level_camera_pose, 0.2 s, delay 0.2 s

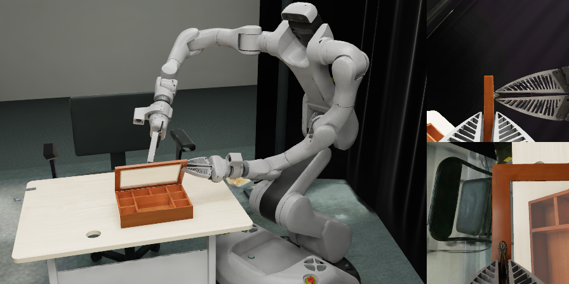R -224 640 1569, -11 61 -79, -18 77 62, 6. L -104 685 1610, -86 -24 -46, -21 -64 73, 10. Base. Camera 847, 0 34 94, 100 0 0
R444660642489561421482577562006 L474671653414476454479436573010 B500500500

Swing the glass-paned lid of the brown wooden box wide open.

R444660642490561421482577562000 L474671652415475454479436574000
